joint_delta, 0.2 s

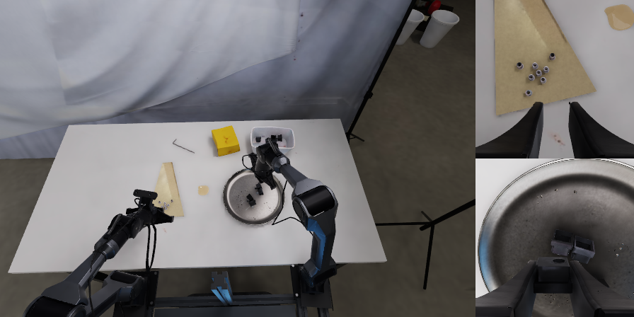R joints 28 112 -81 0 59 84, 372 -161 93, 9 4 -99, -88 -46 -10, 26. L joints -18 64 -27 0 27 -1, 243 231 120, 51 -14 -85, -25 -97 0, 20. Camera -117 -44 1026, 53 -3 -85, -6 -100 0

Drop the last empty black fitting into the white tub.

R465521472498466511474 L500500500500500500501
